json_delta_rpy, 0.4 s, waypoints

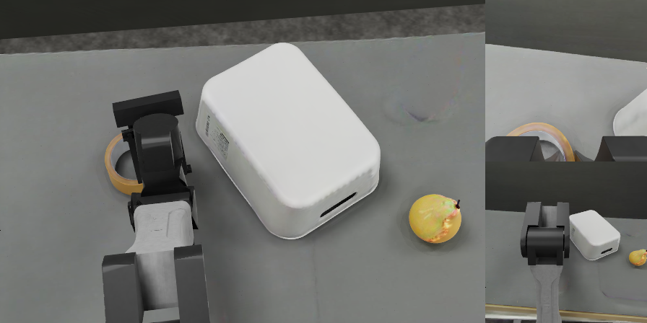R 496 -176 29, 83 -21 -52, -25 -97 -1, 14. Camera -12 -54 968, 41 -22 -89, -48 -88 0

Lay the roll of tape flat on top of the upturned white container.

{"arm": {"position": {"x": -15.0, "y": -4.8, "z": 26.9}, "rotation": {"roll": 1.7, "pitch": 4.4, "yaw": -2.3}, "grip": 0.00}}
